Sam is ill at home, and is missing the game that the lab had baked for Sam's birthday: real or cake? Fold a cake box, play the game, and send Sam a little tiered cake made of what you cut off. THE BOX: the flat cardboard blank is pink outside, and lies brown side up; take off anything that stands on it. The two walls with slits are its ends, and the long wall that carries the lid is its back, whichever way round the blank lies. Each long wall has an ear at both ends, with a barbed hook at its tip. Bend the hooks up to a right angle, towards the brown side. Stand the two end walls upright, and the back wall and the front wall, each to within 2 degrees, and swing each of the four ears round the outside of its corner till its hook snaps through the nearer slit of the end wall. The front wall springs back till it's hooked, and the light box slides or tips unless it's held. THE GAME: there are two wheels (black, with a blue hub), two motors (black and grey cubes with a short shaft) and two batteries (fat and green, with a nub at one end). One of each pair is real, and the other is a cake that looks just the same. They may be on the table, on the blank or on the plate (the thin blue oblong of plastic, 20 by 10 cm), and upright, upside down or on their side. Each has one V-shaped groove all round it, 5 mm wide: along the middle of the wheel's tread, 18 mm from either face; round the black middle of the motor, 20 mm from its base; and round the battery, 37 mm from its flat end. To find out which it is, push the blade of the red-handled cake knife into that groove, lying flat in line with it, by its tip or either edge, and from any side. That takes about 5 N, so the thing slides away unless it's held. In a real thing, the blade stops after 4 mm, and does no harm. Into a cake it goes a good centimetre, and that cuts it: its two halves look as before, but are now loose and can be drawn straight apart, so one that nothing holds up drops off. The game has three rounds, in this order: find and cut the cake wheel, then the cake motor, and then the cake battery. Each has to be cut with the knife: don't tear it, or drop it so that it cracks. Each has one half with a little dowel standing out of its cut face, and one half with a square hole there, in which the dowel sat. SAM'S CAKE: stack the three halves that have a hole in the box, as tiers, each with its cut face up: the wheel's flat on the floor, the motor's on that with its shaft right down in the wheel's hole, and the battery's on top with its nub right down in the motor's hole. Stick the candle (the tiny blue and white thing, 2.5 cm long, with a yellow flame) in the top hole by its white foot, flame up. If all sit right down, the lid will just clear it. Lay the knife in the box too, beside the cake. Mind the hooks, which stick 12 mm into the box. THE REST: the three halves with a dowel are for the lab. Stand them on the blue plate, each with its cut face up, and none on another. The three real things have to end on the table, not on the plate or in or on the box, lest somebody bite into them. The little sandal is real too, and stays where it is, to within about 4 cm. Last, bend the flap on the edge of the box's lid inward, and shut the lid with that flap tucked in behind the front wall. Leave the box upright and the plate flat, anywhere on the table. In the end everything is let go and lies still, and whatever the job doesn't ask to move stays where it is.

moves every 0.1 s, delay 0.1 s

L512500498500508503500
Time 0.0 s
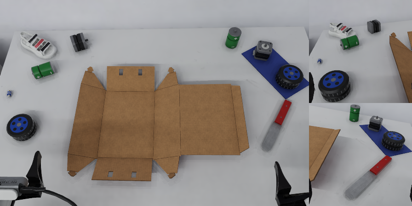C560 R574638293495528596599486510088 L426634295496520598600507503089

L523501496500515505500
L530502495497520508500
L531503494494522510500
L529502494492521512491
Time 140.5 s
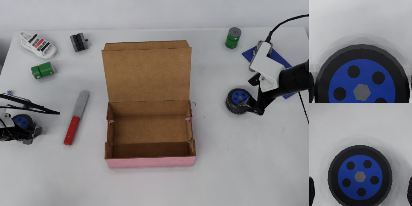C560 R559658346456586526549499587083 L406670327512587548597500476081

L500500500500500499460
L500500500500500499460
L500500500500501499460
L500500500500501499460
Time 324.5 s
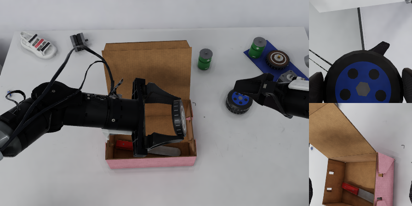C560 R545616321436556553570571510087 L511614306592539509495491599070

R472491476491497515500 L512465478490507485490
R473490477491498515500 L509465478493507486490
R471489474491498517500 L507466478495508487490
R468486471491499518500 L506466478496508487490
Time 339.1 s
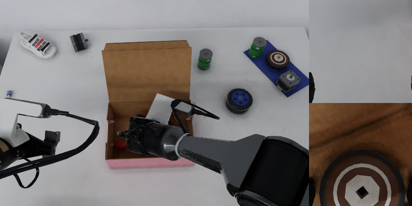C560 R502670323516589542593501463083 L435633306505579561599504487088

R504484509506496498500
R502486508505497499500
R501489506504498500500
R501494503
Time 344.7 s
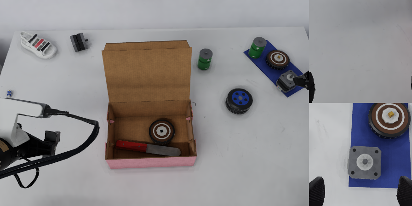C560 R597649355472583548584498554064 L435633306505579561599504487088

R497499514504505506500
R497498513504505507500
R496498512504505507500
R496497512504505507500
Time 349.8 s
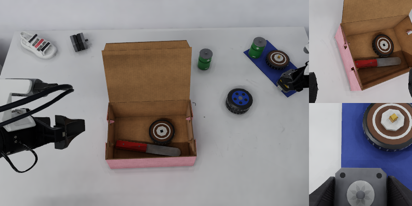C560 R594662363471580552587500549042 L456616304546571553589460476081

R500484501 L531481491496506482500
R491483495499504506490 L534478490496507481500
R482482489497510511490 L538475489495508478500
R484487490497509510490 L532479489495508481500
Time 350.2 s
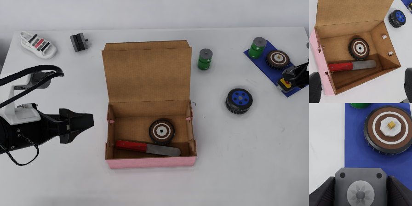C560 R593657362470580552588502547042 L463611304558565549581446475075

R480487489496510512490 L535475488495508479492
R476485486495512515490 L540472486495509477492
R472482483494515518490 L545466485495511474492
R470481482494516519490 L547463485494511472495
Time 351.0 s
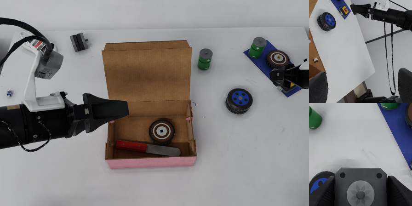C560 R577645352463575555592536514042 L485597301586537536548417471064

R467483480492514521490 L522477488496506484500
R467483480492514521490 L514484488497505488500
R467482480491514522490 L509488488497505491500
R467482480490513522490 L507489487498505492500
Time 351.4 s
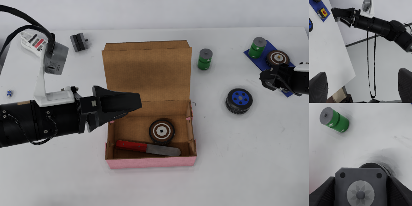C560 R567638345457571556584555495042 L490593301590528534538412472064

R467482480490513523490 L507490487498505493500
R466483480490512523490 L507490487498505493500
R466483480489511523490 L506490489498504493500
R466483481489510524490 L504492491499504495500
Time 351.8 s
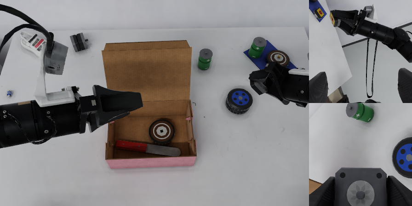C560 R556630337451565558567571478042 L491592300591526533535411472064

R466483481488509524490 L503494492499503497500
R465483481487509524490 L501497494
R476490488490506517490 L500498497
R476490488490505517490
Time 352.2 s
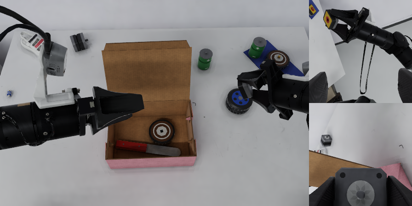C560 R546623330443558558546581464042 L492590298592523531532409472064

R474489487489505518490
R480492491490504514490
R477491490489503516490
R474488488487503518490
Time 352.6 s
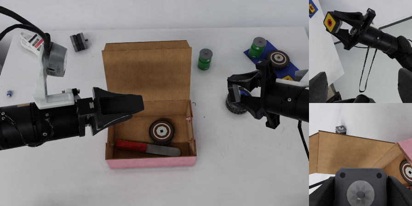C560 R539618325437553557530584455042 L492590298593523530531409472064

R469485484484503521490
R466483482483502523490
R466484483481502522490
R466484483481501522490
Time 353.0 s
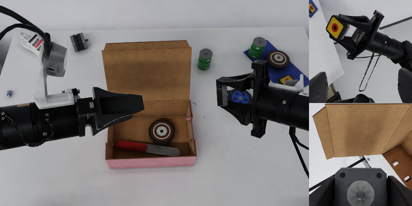C560 R530611319429546553511582444042 L492590298593523530531409473064

R467484484480500521490
R468483485479499520490
R468482485478499519490
R467480486478498519490
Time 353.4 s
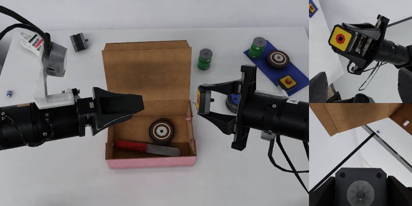C560 R519606311420539545494569428042 L492590298593523530531409473064

R467479486478497518490
R469480488479497517490
R477486493484498512490
R480489496486498510490
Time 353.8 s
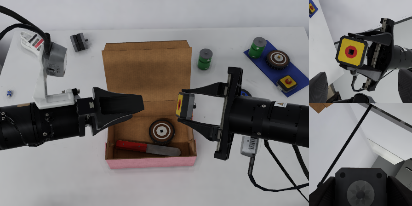C560 R510599305413533536484551416042 L492590298593523530531409473064

R481490498487498509490
R482490499487498508490
R484492500488498507490
R486495502490498505490
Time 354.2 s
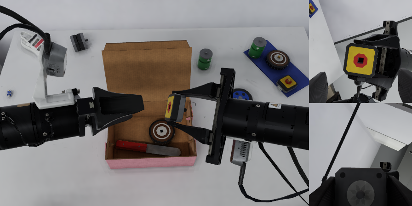C560 R506595301410529532481540410042 L492590298593523530531409473064

R487497503491498505490
R487498504491498504490
R487499504491498504490
R486499504491498504490
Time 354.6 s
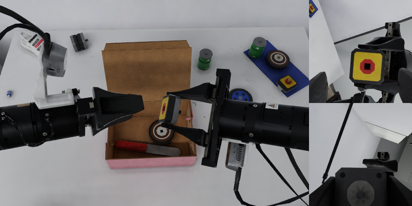C560 R504593299408527529481534408042 L492590298593523530531409473064

R487499504492498504490
R489500506493499503490
R491501508494499502490
R492502509495499501490
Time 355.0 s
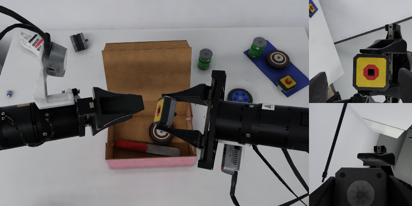C560 R502592298407526527481529406042 L492590298593523530531409473064

R493503510496499501490
R493504509496499501490
R493504509497499501490
R495503507
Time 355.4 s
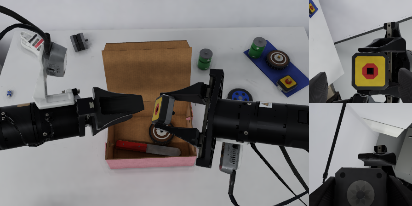C560 R501592299407526526481527405042 L492590298593523530531409473064

R497501504
R499499502
hold
hold
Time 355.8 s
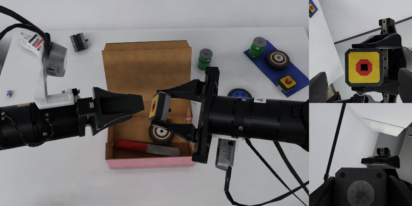C560 R500593300407526525482525405042 L492590298593523530531409473064

hold
hold
L508502502
L514502503
L516503506
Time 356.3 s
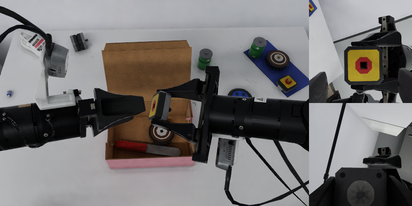C560 R500593300407526525482526405042 L493590297593523529531409472064

L511503509
L509503508501498500500
L509503507
L510503506
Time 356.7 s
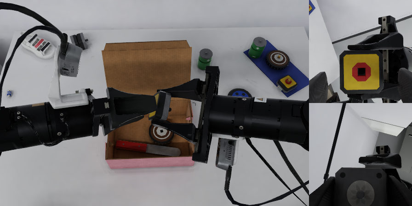C560 R500593300407526525482526405042 L497591298593523529531409472064

L509503507
L509503507
L509502506
L507502505
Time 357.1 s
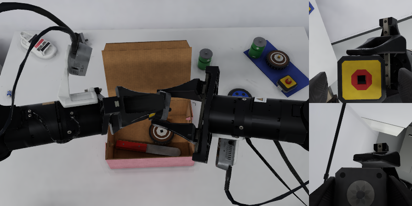C560 R500593300407526525482526405042 L500591299593522529531409472064

L504501504
L502501503
L501501502
L501501502
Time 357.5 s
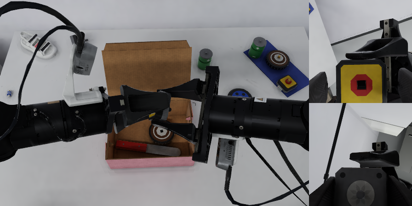C560 R500593300407526525482526405042 L501591300593522530531409472063

L501501502
L500501502
hold
hold
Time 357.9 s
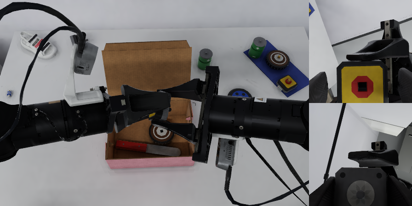C560 R500593300407526525482526405042 L501592300593523530531409472063

hold
L500500500501500501460
L500500500500500501460
L500500500500500501460
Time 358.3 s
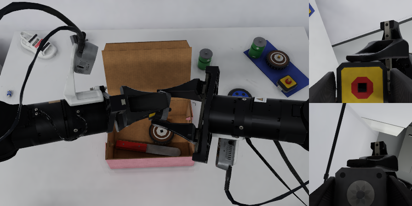C560 R500593300407525525482526405042 L501592300593523530531410471046

L500501499500500500460
L500501500500500500460
L500501500500500500460
hold
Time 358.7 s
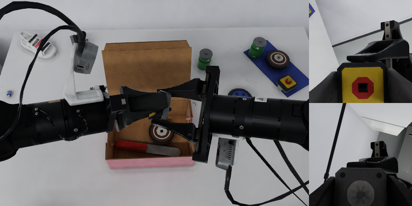C560 R500593300407525525482526405042 L501591300592523531532410471043

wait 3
R500501500500500500522
R500501500499500500522
R500501500500500500518
hold
hold
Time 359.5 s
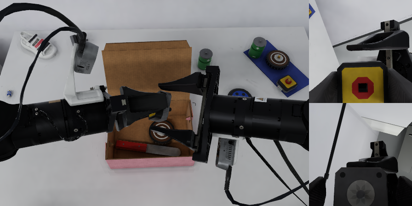C560 R500593300407525525482526405062 L501592300592523531532410470043

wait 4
R512498497 L488497496
R524495494 L476494492
R525500495506500494500 L469497500501500507490
R520507496513500489500 L469501508502501514490
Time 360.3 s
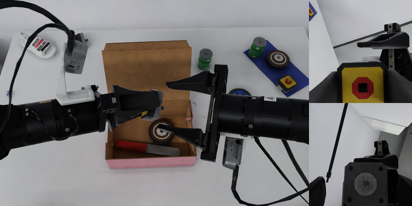C560 R504592300407525526481526405062 L497591301592523532532409473043

R515512499516499486500 L479512519502502519490
R513514501517499486500 L489521527502501520490
R511512503514500488500 L495522526501500517490
R511511503514500488500 L500527525502500517490
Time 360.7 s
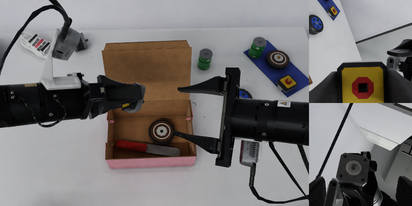C560 R509595299410533528488542410062 L490595307587539531548417470043

R512511505514500488500 L505530523502500518490
R511511505513500489500 L505527522503499517490
R512511507514500488500 L505529523504497517490
R512512507515500487500 L505531522505497518490
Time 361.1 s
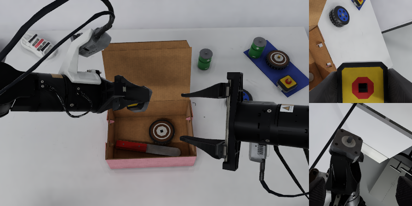C560 R511598298413539529497555416062 L492606312578555528562427470043

R512511508514500488500 L504527520506497517490
R513511509515500488500 L504528520507497517490
R514511510516500487500 L505529520508497518490
R513510510514501488500 L504525519508497516490
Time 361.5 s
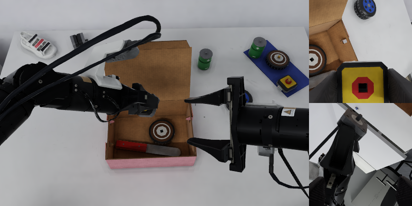C560 R514601298416545530508565425062 L495619315566570527575441469043

R513510511515501488500 L504526519509497517490
R514511511516500487500 L504526520510497518490
R513509511515500488500 L504521520510498516490
R513510511515499487500 L504522520511498516490
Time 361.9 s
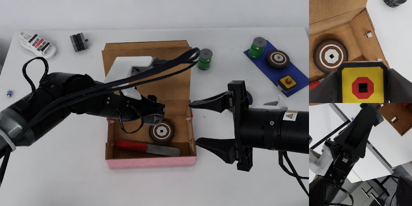C560 R517604299420551533519573434062 L498632317551582527585457470043

R514510511516499486500 L505523520512499517490
R513509511515499487500 L505518520512499515490
R513509512515499487500 L505519520512500515490
R514510512516498486500 L506520520513501516490
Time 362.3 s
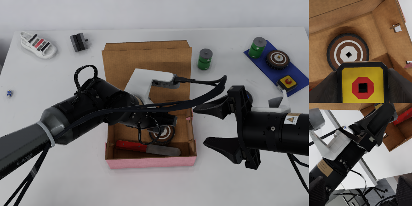C560 R520608299425556535532577444062 L499645318533590527592475470043

R513508512515499487500 L506515519513502514490
R514509512517497485500 L506511519512502513490
R516510513518496483500 L506508519512503512490
R517512514520495481500 L503505517511503508490
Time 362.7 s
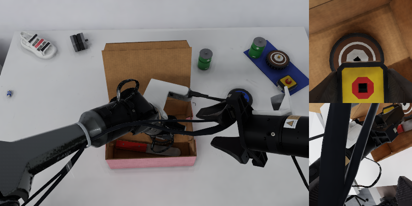C560 R523611300431562537545578456062 L502657320518594529595492470043

R518512514520494481500 L500502515510503504490
R518512515521493481500 L499498514510503501490
R518511515521492480500 L500497514510504500490
R518510515521492480500 L500493513510504500490
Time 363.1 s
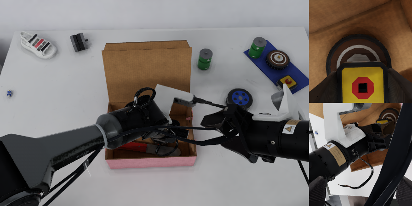C560 R527616300438568539563573474062 L502663321512594530596497471043

R518510516520492480500 L499492512509505500490
R518510516520491480500 L498492511508505501490
R518509516520491480500 L498491510508505501490
R518509516520490479500 L498491510508505501490
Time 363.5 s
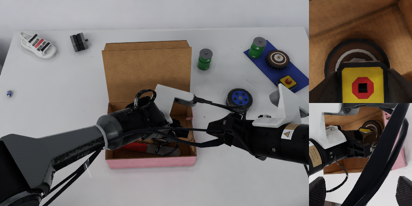C560 R531621301446574541579561493062 L503663321513594532596496471043

R517508517520490479500 L498492510508505501490
R517508517520489479500 L497492509507504502490
R517507518520488480500 L497492507505503502490
R517507518519487480500 L498493505504501501490
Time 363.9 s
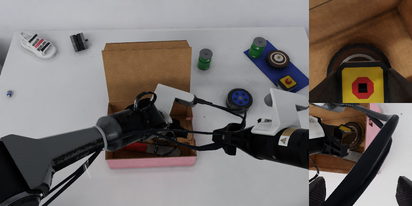C560 R536626301456578543589544511062 L502663323513593535595499468043

R517506518519487479500 L500493504
R513502517516492485500 L501493503
R512501518515492486500 L502494501
R510501517515492487500 L502496501
